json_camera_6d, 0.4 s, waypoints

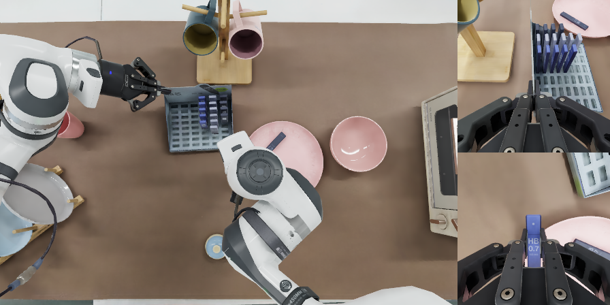R 33 66 783, -5 12 99, 34 -93 13, 18. L -159 -154 749, 77 6 63, 2 99 -12, 3. Camera 854, 0 -12 -99
{"right": {"position": [0.033, 0.066, 0.783], "rotation": [-0.941, -0.339, -0.007, 0.336, -0.933, 0.126], "gripper": 0.018}, "left": {"position": [-0.159, -0.154, 0.749], "rotation": [0.636, -0.101, -0.765, 0.016, 0.993, -0.117], "gripper": 0.003}}

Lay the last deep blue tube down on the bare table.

{"right": {"position": [0.008, 0.064, 0.776], "rotation": [-0.654, -0.752, 0.084, 0.756, -0.648, 0.088], "gripper": 0.000}, "left": {"position": [-0.164, -0.155, 0.752], "rotation": [0.643, -0.105, -0.758, 0.013, 0.992, -0.127], "gripper": 0.000}}
